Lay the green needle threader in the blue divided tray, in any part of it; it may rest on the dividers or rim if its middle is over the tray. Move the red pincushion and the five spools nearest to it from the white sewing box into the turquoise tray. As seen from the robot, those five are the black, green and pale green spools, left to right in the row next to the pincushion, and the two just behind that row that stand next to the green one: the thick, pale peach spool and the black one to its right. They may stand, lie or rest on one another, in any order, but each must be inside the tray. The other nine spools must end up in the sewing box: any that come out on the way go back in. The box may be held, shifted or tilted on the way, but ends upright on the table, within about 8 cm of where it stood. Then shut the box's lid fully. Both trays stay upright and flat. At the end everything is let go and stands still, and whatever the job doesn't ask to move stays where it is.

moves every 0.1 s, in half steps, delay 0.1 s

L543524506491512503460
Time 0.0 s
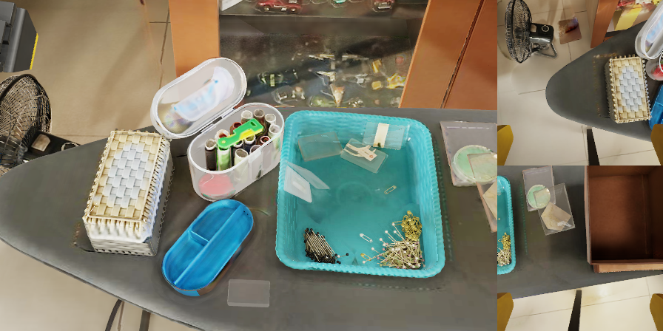C552 R607600336508588547598501481094 L432599369508586550598501483094

L583550511481524507460
L611570517476530509460
L611576519474528511475
L609570520475526513486
L609570520477526513500
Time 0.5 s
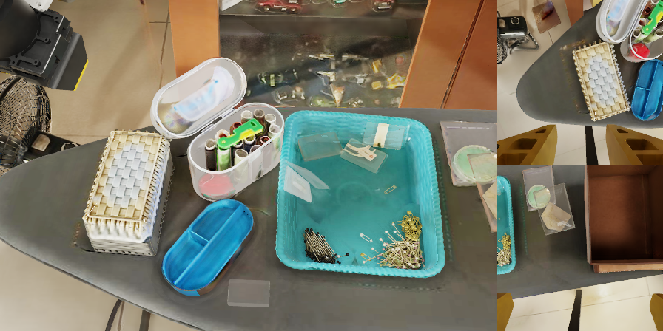C552 R607600336508588547598501481094 L452610371513593534592501462031

L611568524479526514500
L611560526483528512500
L613556529488528513500
L613558529488530515500
L615562529488530515500
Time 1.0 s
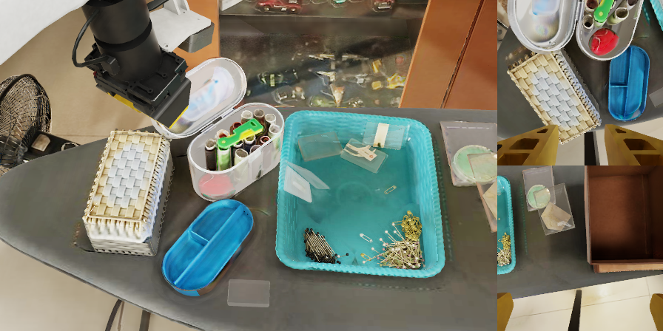C552 R607600336508588547598501481094 L476628373507599513581502441030

L614564527486532516500
L595564523488528513500
L582566521491528512500
L550560516496518506500
L531556514501512502500
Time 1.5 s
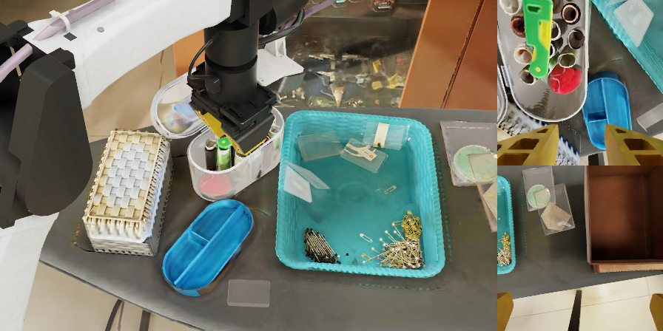C552 R607600336508588547598501481094 L496645376497600500569502427030

L515532512504506499500
L503520501
L502510499
L503506501
L504504501
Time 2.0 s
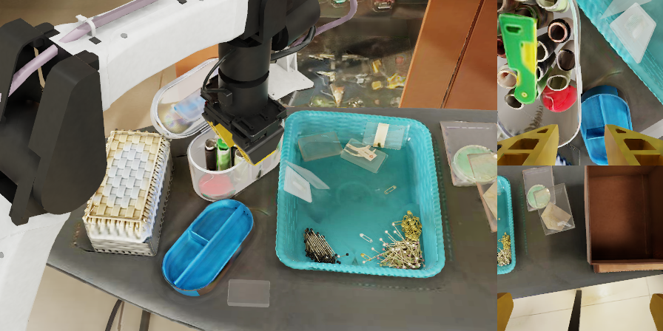C552 R607600336508588547598501481094 L499649378497600500567502426030

L503504501
L503504503
L503504503
L503504503
L505504502
L503504503
L503504503
L503504503
L503504503
L503504503
L503504503
L505504502
L504504501
L504504501
L503504503
L503504501
L503504501
L503504501
L503504501
L503504501
L503504501
L501504502
hold
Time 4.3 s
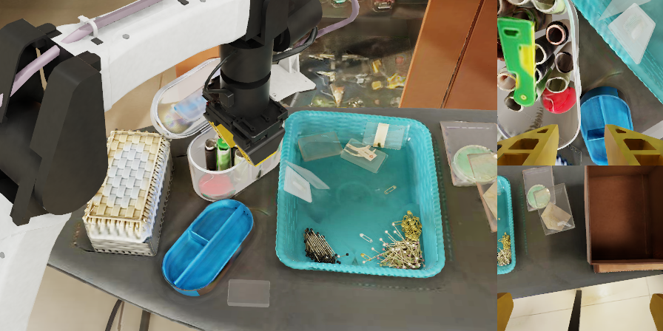C552 R607600336508588547598501481094 L499650378497600501566502425030

hold
hold
L499512503
L499522503
L494532500
L491534499
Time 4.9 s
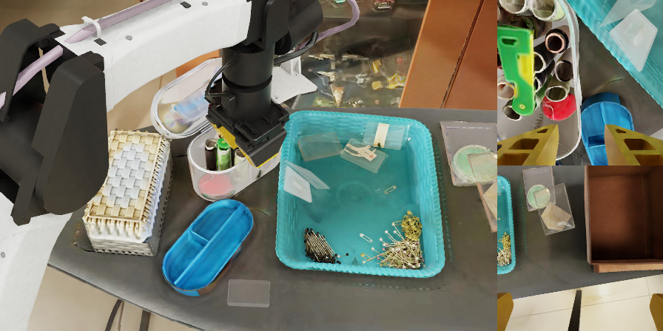C552 R607600336508588547598501481094 L500652378498600502566503425030

L491534499
L492534501
L491524499499500503495
L491512499499500503495
L491506499498500501495
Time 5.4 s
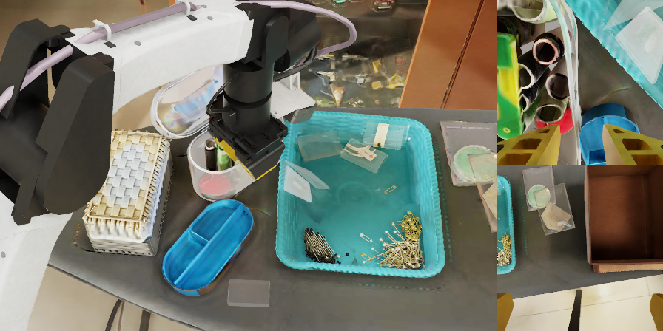C552 R607600336508588547598501481094 L499658378497600502565503424027

L494502500498500501495
L496502499498500501495
L496502499498500501495
L496502499498500501495
L496500499498498501495
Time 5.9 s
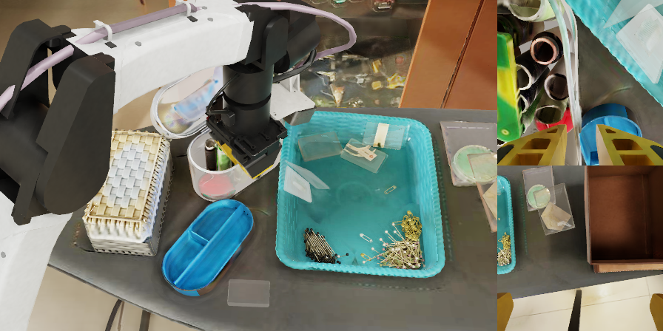C552 R607600336508588547598501481094 L499658378497600502565503424018

L496500499498498501495
L496500499
L496500499
L496500499
L496500499
L496500499
L496500499498498501495
L498500501500498500495
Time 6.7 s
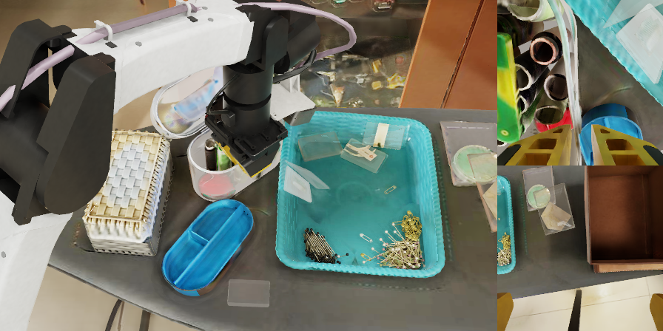C552 R607600336508588547598501481094 L499659378497600501564503424011

L498500501500498500495
L498500501500498500495
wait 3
L493500505497498499508
L488500513
L484500521
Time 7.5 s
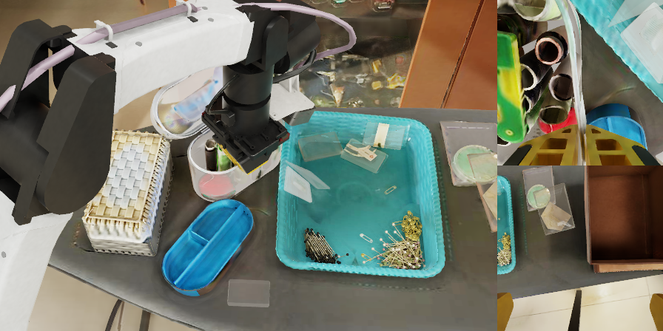C552 R607600336508588547598501481094 L499659379496600502564504424002

L480500528
L479500531
L480500533
L480500533
L478500533
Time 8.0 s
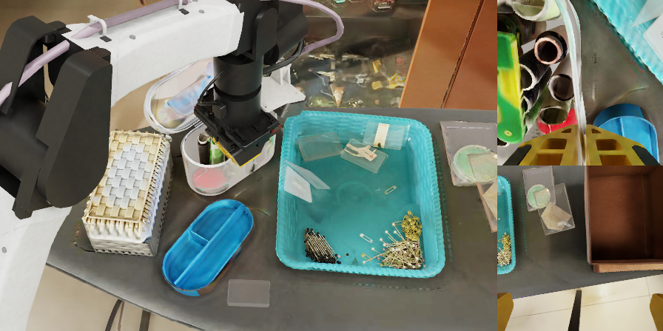C552 R607600336508588547598501481094 L496659382497600501565502424003

L484500527
L490500519
L494500513
L494500513
L494500513
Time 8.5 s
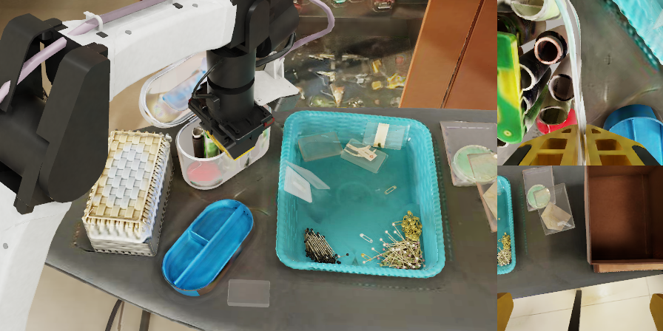C552 R607600336508588547598501481094 L495659384497600501565502424002

L494500513
L494500513
L496500512
L495500510
L498500505
L498500505
L498500505
L498500505
L498500505
L498500505
hold
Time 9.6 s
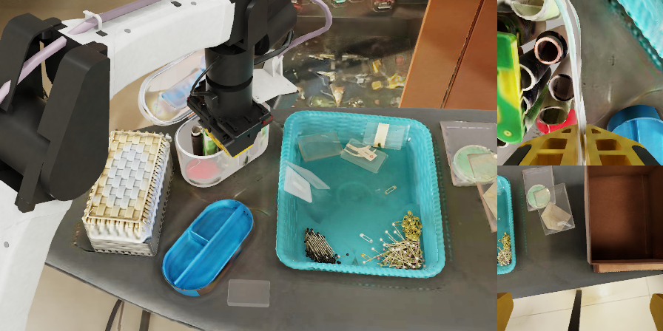C552 R607600336508588547598501481094 L494659385498600501565502424002

hold
hold
hold
L500500500500500500526
L500500500500500500526
L502498499502502499513
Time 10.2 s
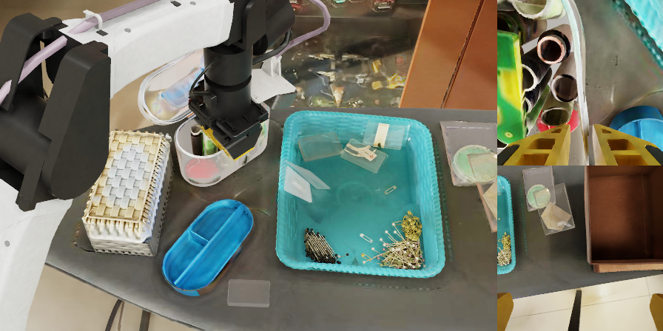C552 R607600336508588547598501481094 L493659386497600500565502424021

L504494499
L505492496
L505492496
L505468496
L505444496
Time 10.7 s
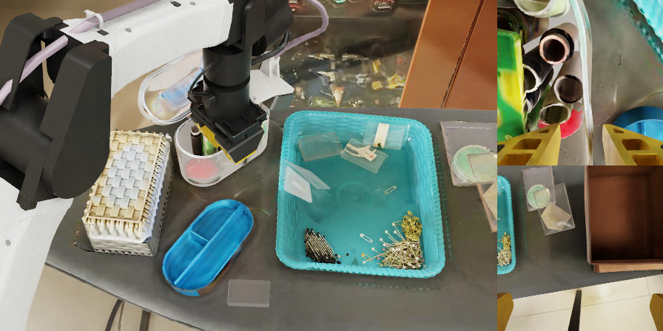C552 R607600336508588547598501481094 L493660386497600500565502424028

L508426504
L512424510507502495500
L512446532511504494500
L510466552514504491500
L507484566514506491500
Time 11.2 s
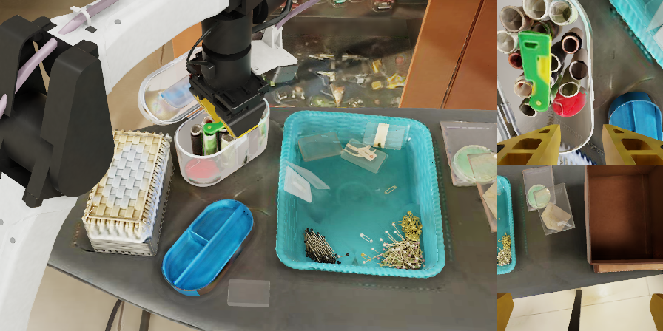C552 R607600336508588547598501481094 L494648389498600502565503424028

L503492567514508491500
L506506547510508492500
L508516523507508495500
L511508507505506496500
L508504493
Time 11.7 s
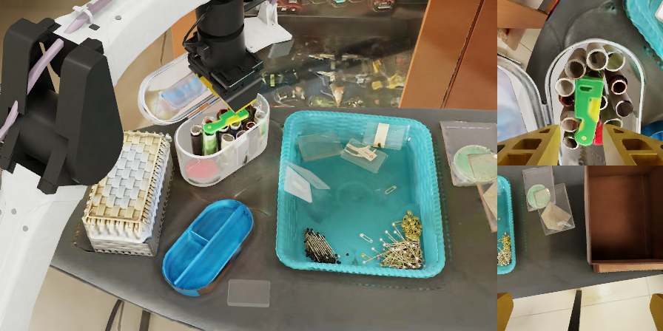C552 R607600336508588547598501481094 L494650401503600510564506423028

L507498489
L507496489
L507496489
L507496489
L507496489
L507496489
L507496489
L507496489
L507494491
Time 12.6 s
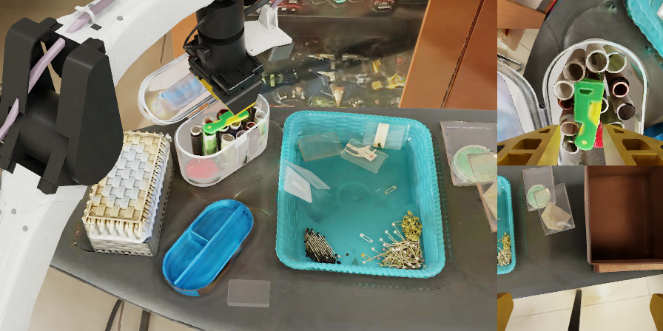C552 R607600336508588547598501481094 L493651401502600509563505423028

L508492493
L508492493
L508492493
L508492493
L508492493
L508492493
L508492493
L508492493
L506490494
L505488496
L503488497
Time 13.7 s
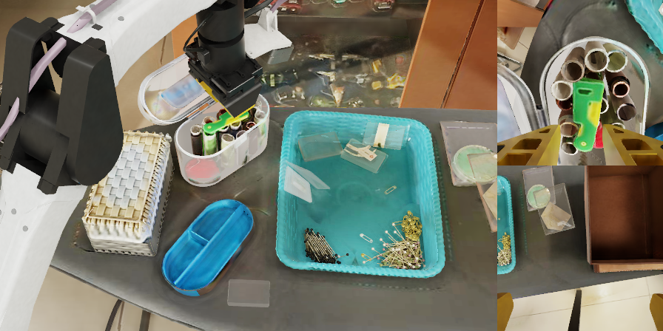C552 R607600336508588547598501481094 L493652400502600508563505423028

L504486499
L503486497
L504484499
L504484499
L504484499
L504484499
L504484499
L503490497501504497505
L504496494504504499505
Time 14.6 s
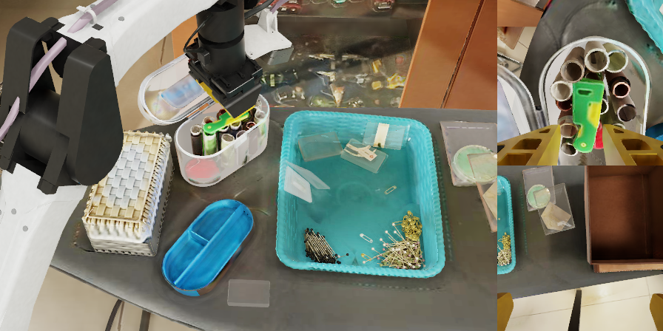C552 R607600336508588547598501481094 L493652400502600508563505423029

L504502494504506499500
L503500490502506499500
L505494490504506499500
L507490491505506496500
L508490493505506496500
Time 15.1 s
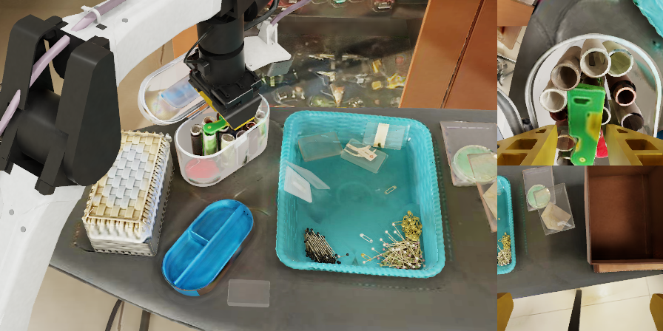C552 R607600336508588547598501481094 L493657400501600507561505421032

L508492493503504497500
L507494495
L507496495
L507492495
L500500500500500500500
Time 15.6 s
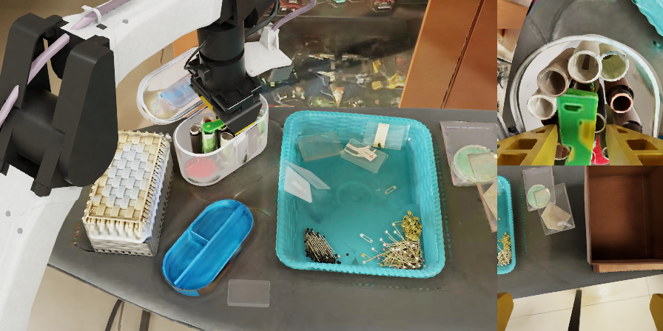C552 R607600336508588547598501481094 L493658399502600508560505420032

hold
hold
hold
L502500499500500500485
L502500499500500500485
L500500500500500500492
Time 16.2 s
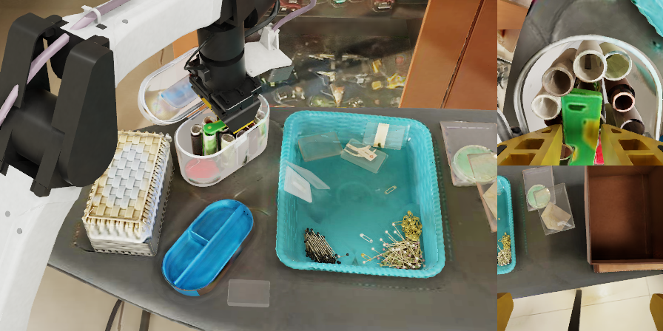C552 R607600336508588547598501481094 L493658399502600508560505420023

hold
hold
hold
L502500499500500500507
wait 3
L502476499500500500505
L502452499
L506436498504504499500
L509440497505506496500
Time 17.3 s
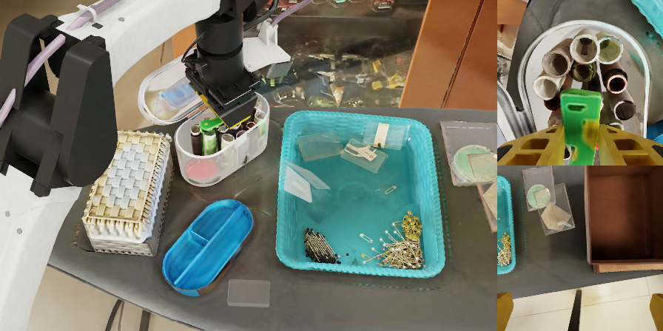C552 R607600336508588547598501481094 L493654398501600507560505420020

L506466451502528499500
L508478416503550497500
L505482379503568497500
L506478370502576495500
L505484366501578496500
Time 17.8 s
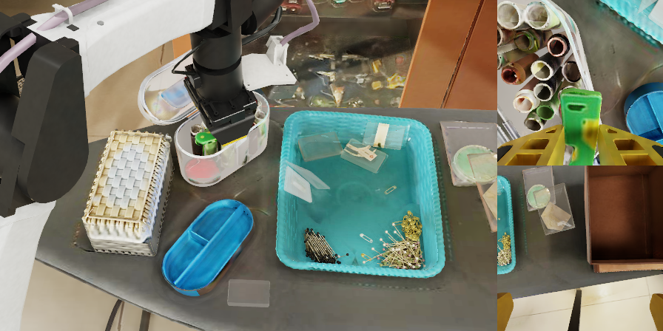C552 R607600336508588547598501481094 L492651385502600507540506408020

L505494366499578496500
L505510379499574496500
L505518392498572494500
L503540427499548496500
L503558454499528496500
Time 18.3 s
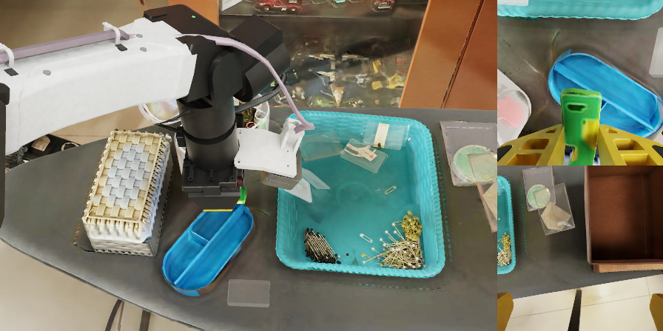C552 R607600336508588547598501481094 L492653361506600505494506400020

L502568476497512497500
L498568482495506498500
L501558485495504498500
L501556485494504500500
L499540485492502501500
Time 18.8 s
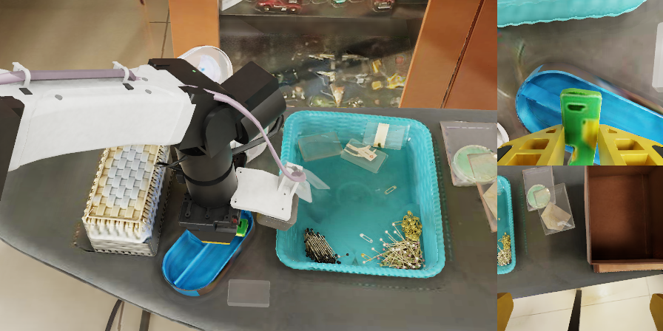C552 R607600336508588547598501481094 L493664358508599507487508401020

L499526485492502503500
L502516487494502500500
L502514489
L502514489494502500500
L502514487494502500500
L502512489
L502514489494502500500
L502514489
L502514489494502500500
L502514489494502500500
L502514489494502500500
L502510489
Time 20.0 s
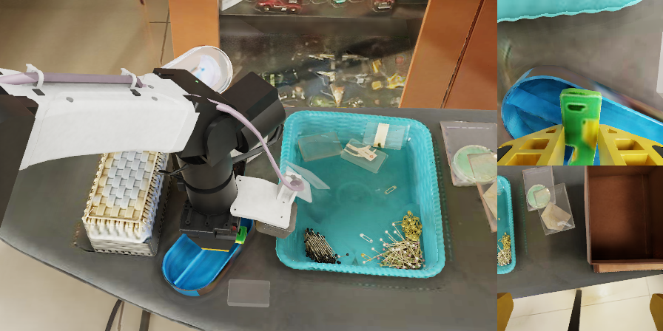C552 R607600336508588547598501481094 L492668357508600505486506401020

L501506491
L502502495
hold
hold
hold
L500502500500500500514
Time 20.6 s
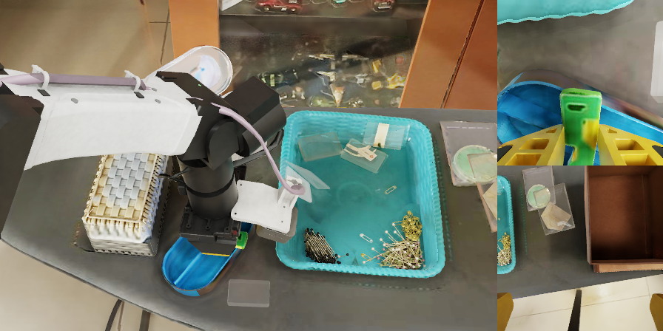C552 R607600336508588547598501481094 L492668356508600504485505401020

L500502500500500500512
L500502500500500500507
hold
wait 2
L499464498
L500428500
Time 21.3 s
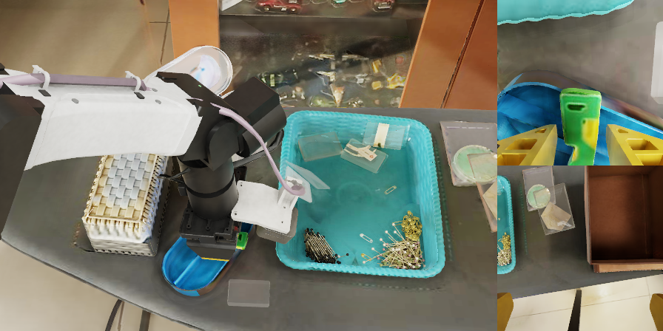C552 R607600336508588547598501481094 L492669356507600503485504401032

L506394506
L523366522510500488500
L518372543514508493515
L512386562516518498515
L499418596517534511508
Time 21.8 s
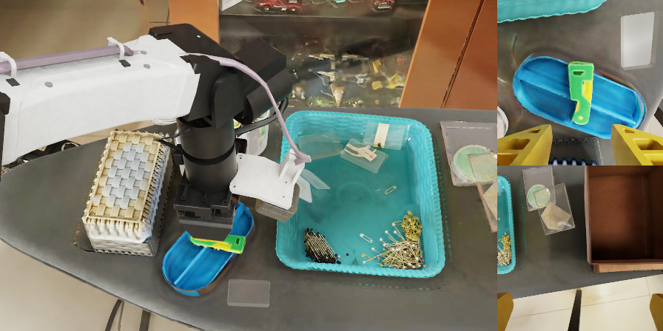C552 R607600336508588547598501481094 L492652356503600500483500401043

L484450625517544524500
L471476642520552533500
L465478645523558534500
L463476643526562535500
L461478644528562537500
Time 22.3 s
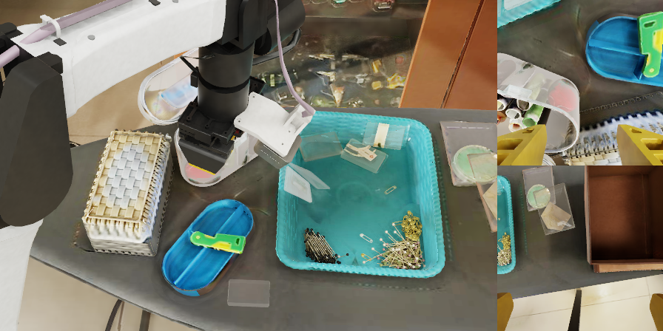C552 R607600336508588547598501481094 L491646378491599508456503410047

L463496615524552532500
L466510587518540527500
L472522557513524519500
L478530538509512514500
L476524521504504511500
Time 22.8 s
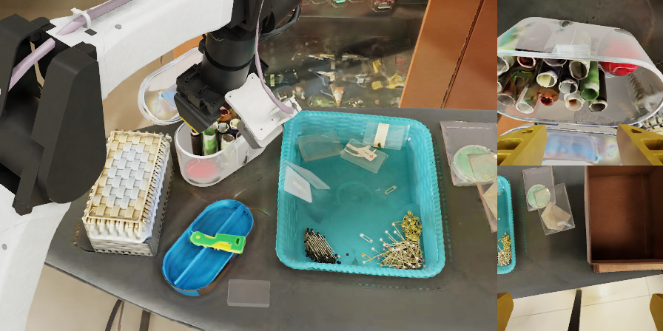C552 R607600336508588547598501481094 L489650395482596522433505426047

L476514511502500510500
L479502512503498508500
L479498512502498506500
L481498511504498505500
L481498511504496505500
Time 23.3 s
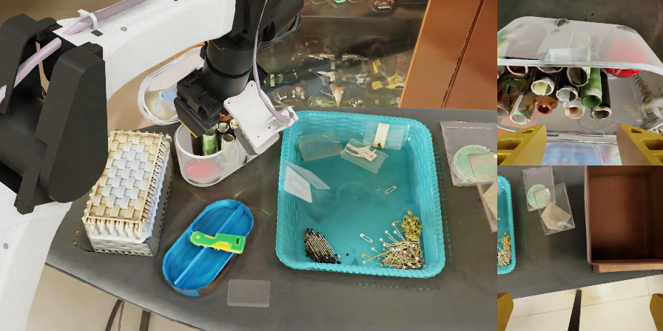C552 R607600336508588547598501481094 L488652396481595523431503428047

L481496511502496506500
L481494511504496505500
L481494513503496503500
L481494511503496503500
L481494511503496503500
L483494511503496503500
L483494511503496503500
L483494511503496503500
L483494511503496503500
L483494511503496503500
L484494510
L489494506
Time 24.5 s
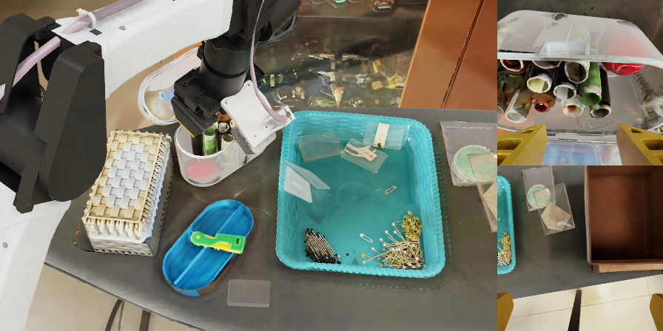C552 R607600336508588547598501481094 L487653396480595523431503427047

L494494502
L498496501
L500496500
L500496500
L500496500
L500496500
L500496500
L500496500
L500496500
L500496500
L500496500
L497502499
L495506498
L494512496
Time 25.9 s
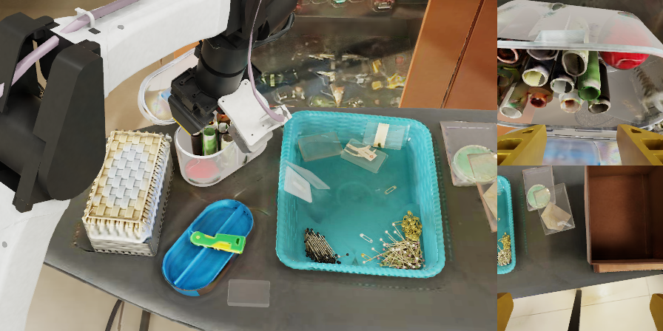C552 R607600336508588547598501481094 L486653397479595523432502427047

L492506496
L496502499
L498500501
L501500502
L500502500
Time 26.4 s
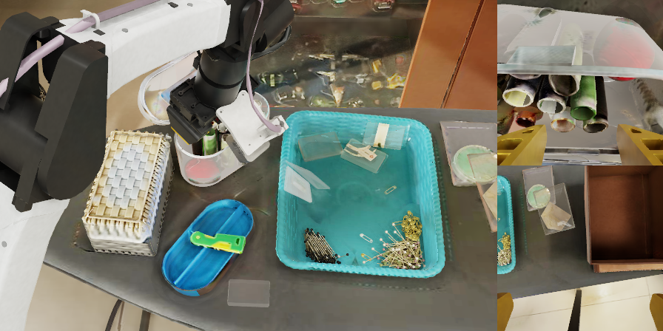C552 R607600336508588547598501481094 L485658397478595522432501427047

hold
L502498499
L503500501
L504504501
L504506501
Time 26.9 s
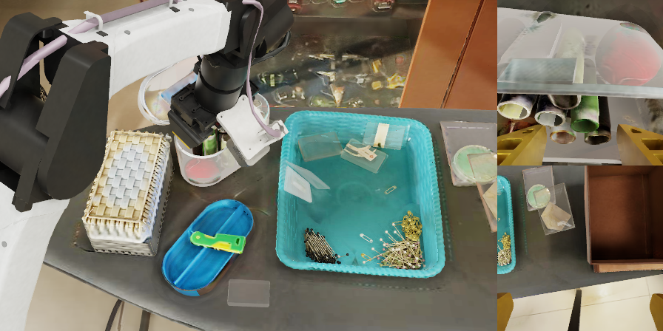C552 R607600336508588547598501481094 L485660397478595523432502427047

L504502499
hold
hold
hold
hold
L504498499
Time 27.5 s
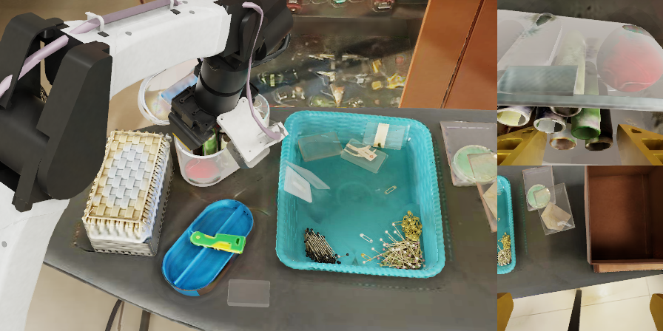C552 R607600336508588547598501481094 L485661397478595523432502427047

L504496499
L504496499
L502496499
L502496499
L504496499
L504496499
L504496499
L504496499
L504496499
L502496499
L502494499
L502494499
L504494499
L504494499
L502494499
L502494499
L502494499
L502494499
L502494499
L503494501500500500482
L502496499500500500482
L503494501502500499491
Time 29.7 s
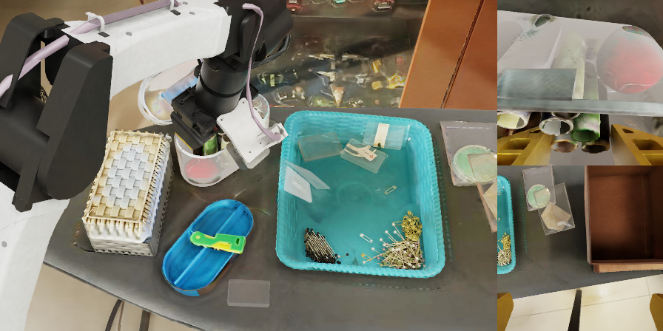C552 R607600336508588547598501481094 L485661397478595523432502427036

L501494502
L501496502
L501496502
L501496502500500500506
L501496502
L501494502
L503494501
L503494501
L503494503
L503494503
L503494503
L503494503
L503496503
L501494504
L501496502
L503494501
L503494501
L503496501
L501494504
L501494502
L503496501
L503494501
L501496502
L501496502
L503494501
L503494501
L501496502
L501494504
L503478503500500500505
L506460504
L511438513
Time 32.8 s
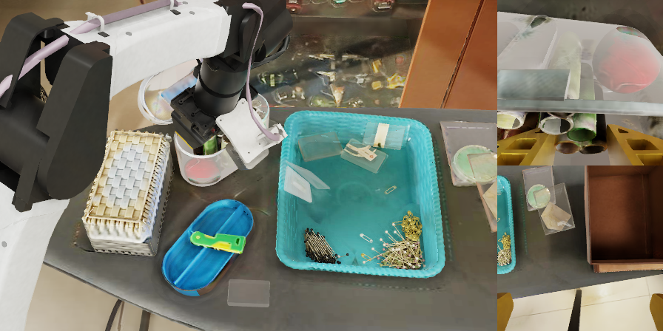C552 R607600336508588547598501481094 L484660396477595522432500427033

L516428520505500496500
L512424517
L512426515
L514432510
L520442508
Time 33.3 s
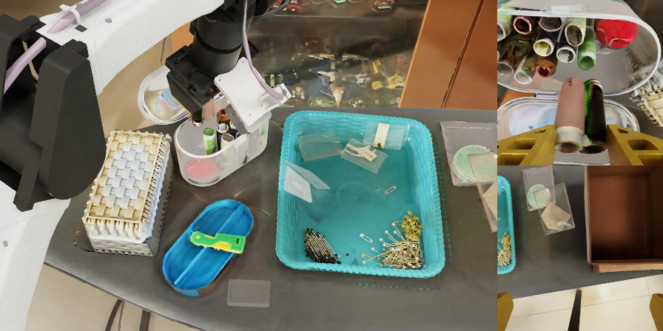C552 R607600336508588547598501481094 L485642397479595524432503427032

L551474482500508500500
L582500457502514499500
L608520429498518501500
L613526419496518501500
L607530419498514501500
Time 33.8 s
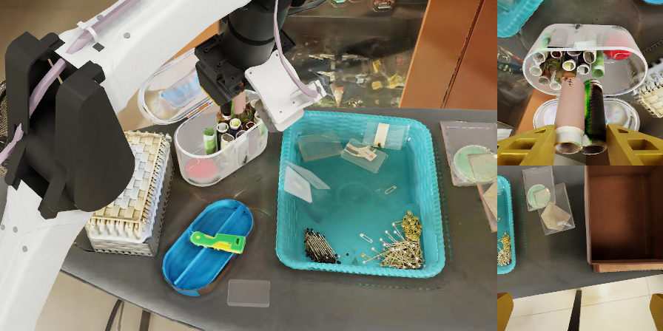C552 R607600336508588547598501481094 L498634389482595527425505434032

L604534422498512501500
L604538422500512500500
L608538423501512497500
L590546438500510500500
L574554452498506501500
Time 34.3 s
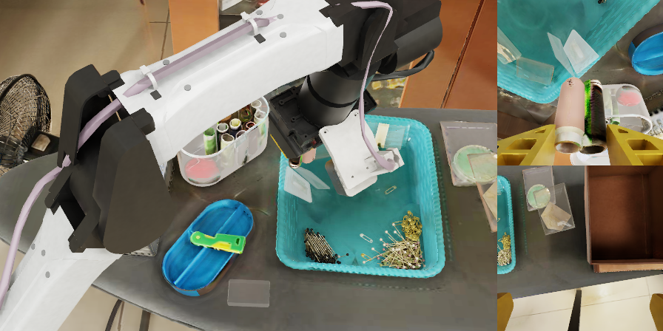C552 R607600336508588547598501481094 L520638371487595530416506446032

L544578475498500505500
L522594490496496508500
L505600496495496508500
L494594496495496508500
L494572496496496506500
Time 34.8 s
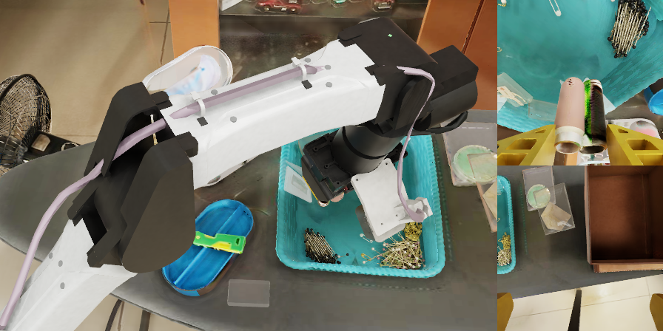C552 R607600336508588547598501481094 L527652367487595529414504449032

L494552496
L499528498
L499514496
L501506497
L502504499
